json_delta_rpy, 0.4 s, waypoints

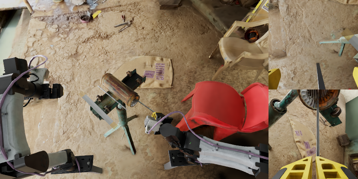R 195 -133 842, 85 37 -37, 51 -41 76, 4. L 272 357 992, 42 0 -91, 1 -100 0, 94. Camera -92 -19 1583, 52 -2 -86, -6 -100 -1

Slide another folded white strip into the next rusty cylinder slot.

{"right": {"position": {"x": 2.6, "y": 5.3, "z": 12.8}, "rotation": {"roll": 2.0, "pitch": -0.9, "yaw": -0.1}, "grip": 0.04}, "left": {"position": {"x": -0.1, "y": -0.1, "z": 0.1}}}
